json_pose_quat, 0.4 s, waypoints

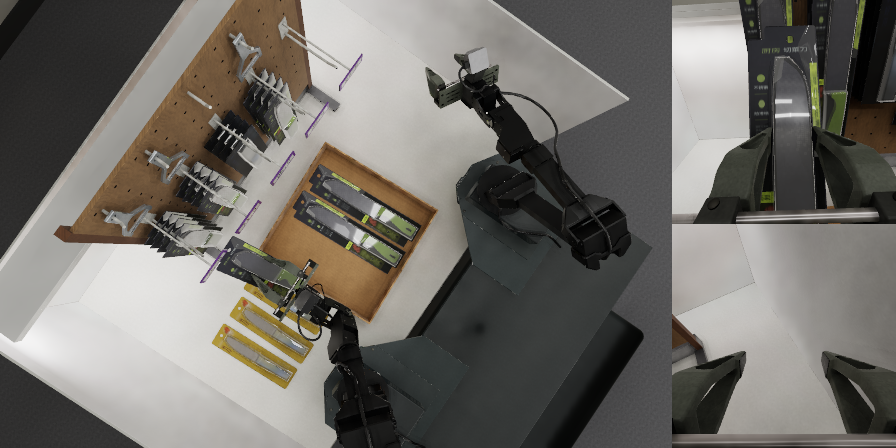R 288 -433 272, 75 -35 -56, -48 -87 -9, 68. L 358 181 280, 100 2 -2, 2 -100 -2, 38. Camera 251 54 1436, 3 -4 -100, -82 -57 0
{"right": {"position": [0.288, -0.433, 0.272], "rotation": [0.077, 0.850, -0.239, 0.462], "gripper": 0.068}, "left": {"position": [0.358, 0.181, 0.280], "rotation": [0.017, -0.715, 0.000, -0.699], "gripper": 0.038}}

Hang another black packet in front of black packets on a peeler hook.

{"right": {"rotation": [0.076, 0.850, -0.239, 0.463], "gripper": 0.069}, "left": {"position": [0.382, 0.205, 0.332], "rotation": [0.000, -0.580, 0.012, -0.815], "gripper": 0.000}}
